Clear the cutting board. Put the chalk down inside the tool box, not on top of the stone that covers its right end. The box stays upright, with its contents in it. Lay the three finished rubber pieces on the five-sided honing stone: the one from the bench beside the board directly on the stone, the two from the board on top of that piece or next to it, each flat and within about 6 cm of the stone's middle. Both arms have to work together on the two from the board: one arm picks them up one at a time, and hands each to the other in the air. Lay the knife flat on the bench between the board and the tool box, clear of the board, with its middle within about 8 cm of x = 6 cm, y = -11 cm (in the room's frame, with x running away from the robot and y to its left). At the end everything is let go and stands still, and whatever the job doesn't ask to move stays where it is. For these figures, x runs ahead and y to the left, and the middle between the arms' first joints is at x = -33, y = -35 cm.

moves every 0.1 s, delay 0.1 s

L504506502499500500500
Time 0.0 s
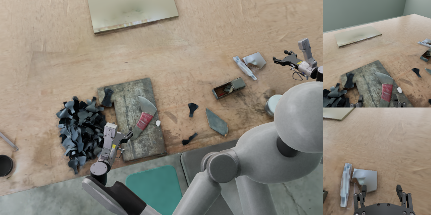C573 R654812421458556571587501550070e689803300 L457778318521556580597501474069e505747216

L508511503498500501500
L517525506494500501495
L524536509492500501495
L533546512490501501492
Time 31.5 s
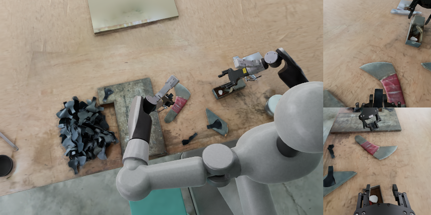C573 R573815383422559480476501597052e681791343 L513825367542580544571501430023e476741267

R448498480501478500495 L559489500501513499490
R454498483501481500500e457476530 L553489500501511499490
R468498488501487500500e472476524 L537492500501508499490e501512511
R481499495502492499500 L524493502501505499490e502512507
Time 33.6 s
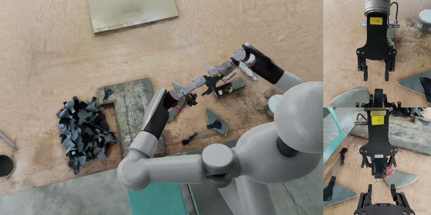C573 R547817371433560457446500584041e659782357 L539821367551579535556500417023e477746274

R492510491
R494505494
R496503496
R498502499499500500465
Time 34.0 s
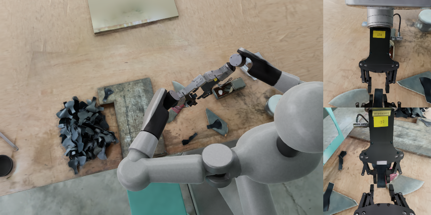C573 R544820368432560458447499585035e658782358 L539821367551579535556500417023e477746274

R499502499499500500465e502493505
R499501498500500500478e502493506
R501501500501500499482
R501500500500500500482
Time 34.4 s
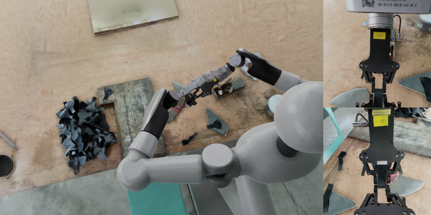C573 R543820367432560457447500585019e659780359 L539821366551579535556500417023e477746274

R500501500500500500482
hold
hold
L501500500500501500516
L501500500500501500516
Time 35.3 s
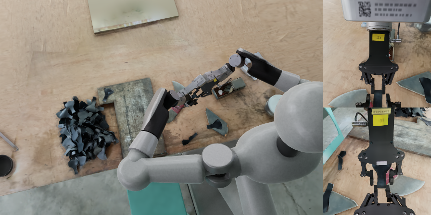C573 R543821367432560458447500585019e659780359 L540820367551579534556500417037e477746274

hold
L496497498
L494493496
L485487495500498500500
L476483495500497500500
R505501497500502500490e510496502 L461487497501493501500
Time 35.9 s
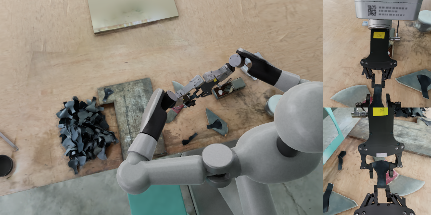C573 R543821367432560458447500585019e660780359 L535817364551579534557499418037e476744270

R510502494500503500490e518499500 L451492499501489501500
R523508489501507499490 L441500500500486500500
R530511481500511500490 L437506501500485500500
R541515474499514500490 L435509501499484501500
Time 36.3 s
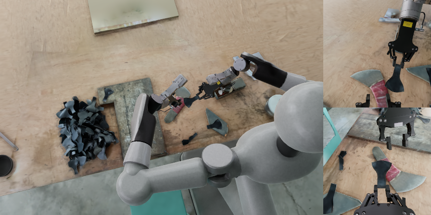C573 R548822364429560464454499589019e669781356 L515815364545579543569500428037e477739262

R546516471499516499490 L436510501499484501500
R549517468498516499490 L436509501499484501500
R548517468498516500490 L435510500499484500500
R544516471499514499490 L436509501499484500500
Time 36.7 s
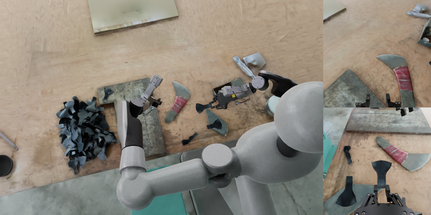C573 R565827354422560482477499597019e692786342 L488818365533579551584500445037e477737259

R540515473498512499490 L436510501499484501500
R527510481499508499490 L438510502499484500505
R518508486499505499490e517496478 L438510502499484500505
R508503493e507500487 L438510502499484500505
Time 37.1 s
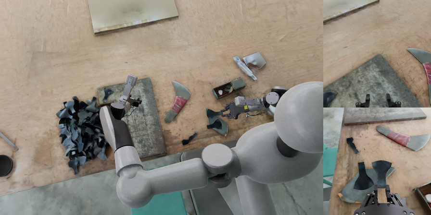C573 R578832346420560494492500600019e707784329 L462821366520580556594500467040e477739262

R504502496 L439510502499484500500e500521514
L440510502500485500500e501526517
L441515500500485499500
L454519499499488499500
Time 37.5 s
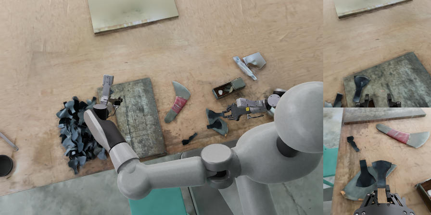C573 R580832345420560494493500600019e708784326 L436825366507581559599500488043e477746268

L468517503500491500500
L483513504500495500500
L494511503
L499506502
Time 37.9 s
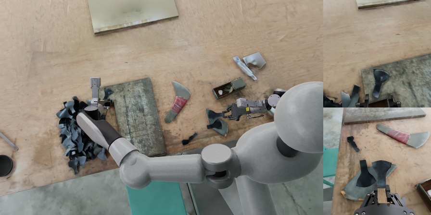C573 R580832345420560494493500600019e709783326 L424831366501581558600500499043e478752276

L500502501
hold
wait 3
R500504500
R500508500
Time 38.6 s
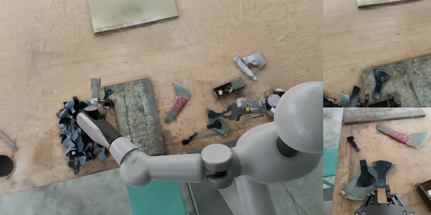C573 R580832345420560495493500600019e708784326 L424832367501581558600500499043e478753277

R501514499
R500517498
R500514499
R500508499
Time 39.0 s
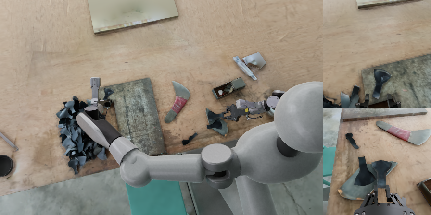C573 R580837345420560495493499600019e708784325 L424832367501581558600500499043e478753277

R500504499499500499514
R500503499499500499510
R500502499500500500507
hold
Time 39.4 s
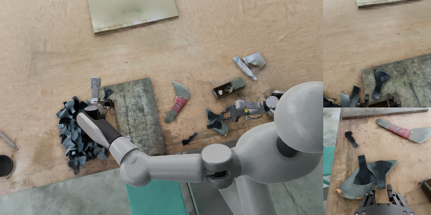C573 R580838345420560495493500600027e708785325 L424832367501581558600500499043e478753277

R500502500
hold
hold
hold
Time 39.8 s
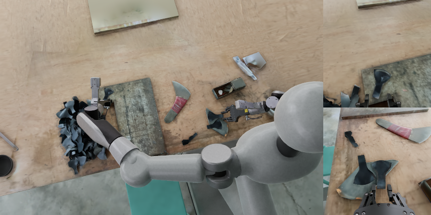C573 R580838345420560495493500600027e708785325 L424832367501581558600500499043e478753278

hold
R502497500 L500503502
R504493500 L500506505
R506486502500499500509 L501510509
R507480504500498500509 L500513512
R499476515501495499515 L501513509
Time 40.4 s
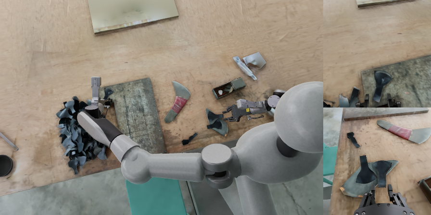C573 R582835345421560493492501600032e708783327 L424835369501581558600500499043e479755281

R490474522501491497511 L501510506
R474473535503487497515 L500507502
R463473543503483497510 L500504502
R457473547503482497514 L500502500500500500487
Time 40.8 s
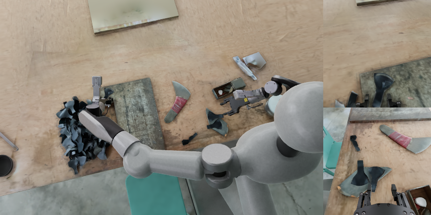C573 R577827353426564480476502597049e700782338 L424838371501581559600500499043e480758285

R456472550504481497510 L501502499500500500487
R460475543505483497512 L501502499500500500487
R464478539505486497508 L500502498500500500493
R475485526503490498507 L500502498500500500492
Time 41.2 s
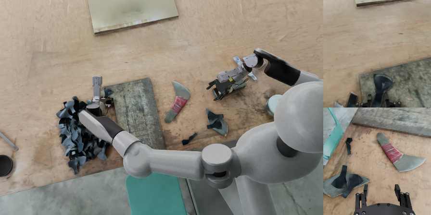C573 R561818370437569464451501587064e675777359 L424839372501581559600500498029e481758285

R483489518502494499500 L499502498499499500495
R492496508 L500502498499500500474
R497498503e499486507 L500502499500500500476
Re503489505 L500502499500500500478
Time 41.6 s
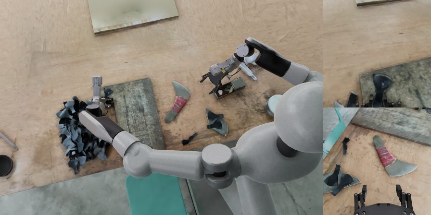C573 R555814375441570460444501583069e664771364 L424839371501581559600500499023e481758285

R502500504 L500502499500500500478
L500502499499500500478
hold
hold
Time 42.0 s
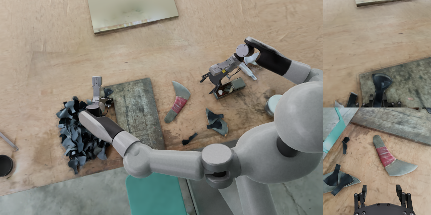C573 R555814376441571461444500583069e665769365 L424839371501580559600500498023e481758285

hold
hold
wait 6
L500497499
L500493499
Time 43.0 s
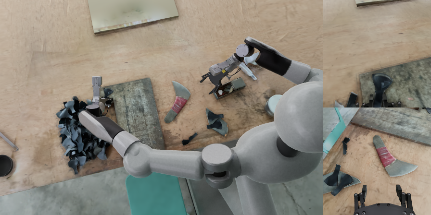C573 R555814376441571461444500583069e665768366 L424839371501581559600500499022e480758285

L508486499500501500490
L515479501501503500490
L530480499501506500490
L543483500501508500490
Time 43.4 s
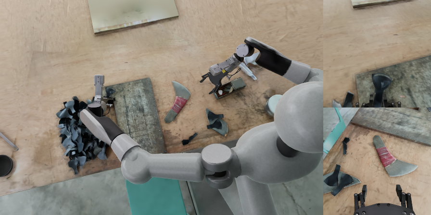C573 R555814376441571461444500583069e665768366 L429834371503581558600500496022e479754279

L554488497500510500490
L559490497500511500490
L561492497500512500490
L562492498501512500490
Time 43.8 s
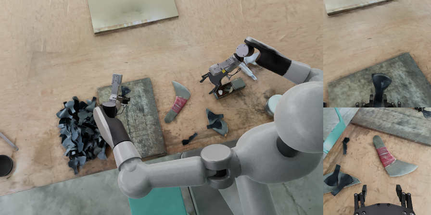C573 R555814376441571461444500583069e665768366 L451829370511581558598500482022e477747267

L562493497500511500490
L562493497500511500490
L562492498500511499490
L562493498500512499490
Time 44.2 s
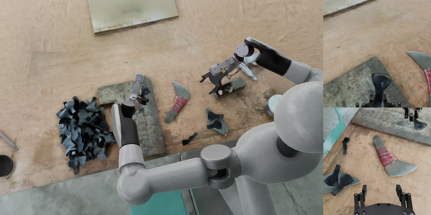C573 R555814376441571461444500583069e665768366 L476827369519581555594500467022e477742262

L561492498501512500490
L561492498501511500490
L562492498500511500490e501511501
L563492499500512499490e501517504
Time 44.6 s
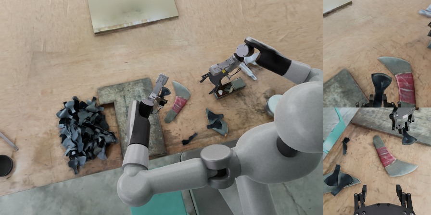C573 R555814376441571461444500583069e665768366 L501825368527581551588501452022e477742262

L565494497500511498490
L564493498501511499490
L558491500502511499490
L550491501501509499490
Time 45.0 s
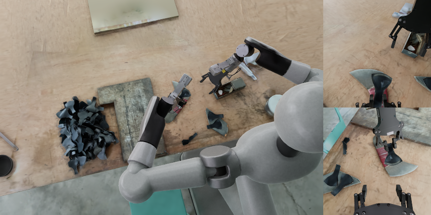C573 R555814376441571461444500583069e665768366 L526823367536581546579500439022e478749265

L535493501501506500490
L524493502501504499490e504516507
L511496502e503510503
L505497502
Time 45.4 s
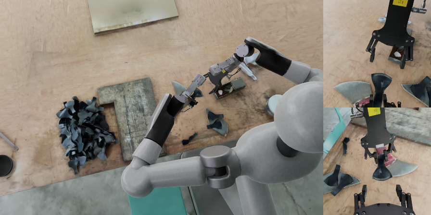C573 R555814376441571461444500583069e665768366 L538821366539581543574500433022e479755268

L501498501
L501498501
L501498501
L501498501
L501498501
L500498501
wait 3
R498503499499499501500
R495505497
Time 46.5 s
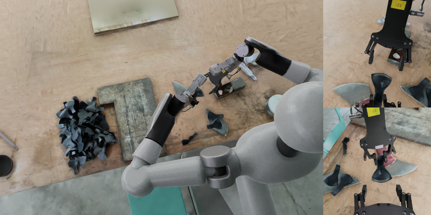C573 R555814376441571461444500583069e664769365 L539821367540581543574500433022e479756269

R490511493498498503500
R486514491497497505500
R488515492497498503500e489500501
R489512492498499501500e491495503
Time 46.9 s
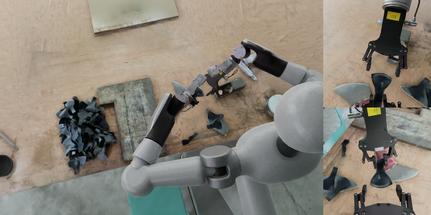C573 R551818374439566457442499581069e662771365 L539821367540581543574500433021e479756269

R494507497
R496503497
R498501499500499500460
R499501499500499500460
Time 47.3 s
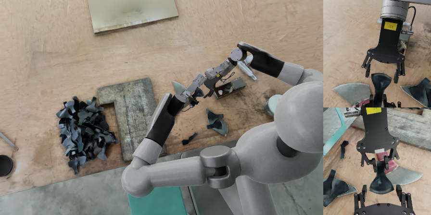C573 R549821372439566456441500581063e660770365 L539821367540581543574500433021e479756269

R499500499500500500460
R499500499500500500460e501495502
R499500499500500500460e500495502
R500500500500500500460
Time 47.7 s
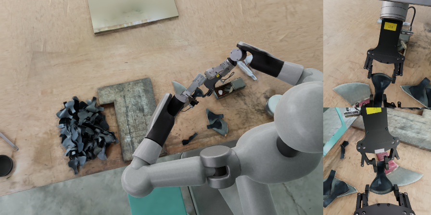C573 R549821372439566456441500581057e659769366 L539821367540581543574500433021e479756269

hold
hold
L501500500500500500517
L501500500500500500517
L501500500500501500515
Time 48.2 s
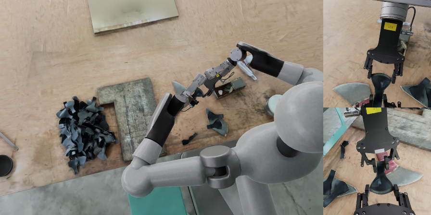C573 R549821372439566456441500581057e659769366 L539821367540581543574500433028e479756269

L500500500500500500505
hold
hold
hold
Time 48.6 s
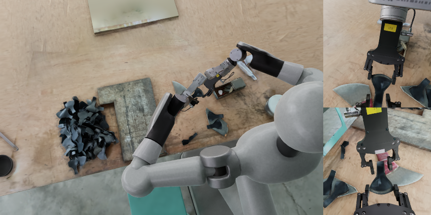C573 R549821372439566456441500581057e659769366 L539820367540581544574500433037e479756269

hold
L498497497
L496493495
L487486493
L480481491
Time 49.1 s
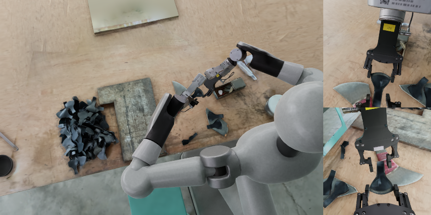C573 R549821372439566456441500581057e660768366 L538818365540581543574499433037e478753267

R504501495 L465482493
R508503489e513497501 L455485495
R518506477e527500498 L450491498
R527508469 L451495500
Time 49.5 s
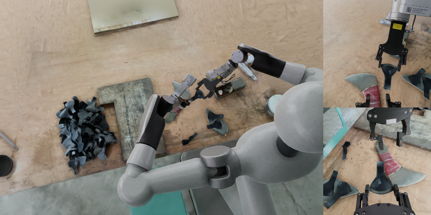C573 R551821369438565456442500581057e664769365 L525812363541580543573499432037e477742261

R534511459499501500490 L464498501
R538513452 L476499501
R541513450499501499490 L490499501
R540512450 L495499501
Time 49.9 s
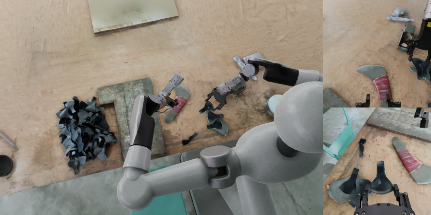C573 R564825353438565457443499582057e681771360 L513811362540581543574499432037e477737259

R536511455499501499490e540508474 L498499501
R532510460e535506474 L498499501
R522506472
R515504482
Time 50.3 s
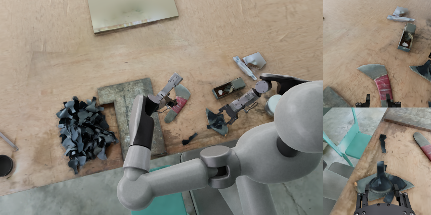C573 R577829336438566458444500583057e695773352 L512811362540581543574499433037e477737259

R507503492
R502502496
hold
hold
